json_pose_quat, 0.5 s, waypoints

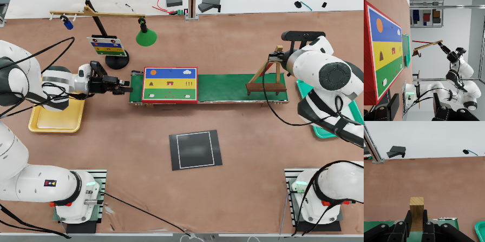R 475 -327 323, 71 0 -70, -3 -100 -3, 20. L 416 286 195, -8 -100 0, -1 0 100, 55. Camera -39 29 1042, 32 3 -95, -1 -100 -3
{"right": {"position": [0.475, -0.327, 0.323], "rotation": [0.008, -0.923, 0.019, -0.385], "gripper": 0.020}, "left": {"position": [0.416, 0.286, 0.195], "rotation": [0.707, 0.706, -0.033, -0.022], "gripper": 0.055}}

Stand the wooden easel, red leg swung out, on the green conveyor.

{"right": {"position": [0.490, -0.330, 0.287], "rotation": [0.000, -0.922, 0.001, -0.388], "gripper": 0.000}, "left": {"position": [0.413, 0.288, 0.197], "rotation": [0.708, 0.705, -0.033, -0.029]}}
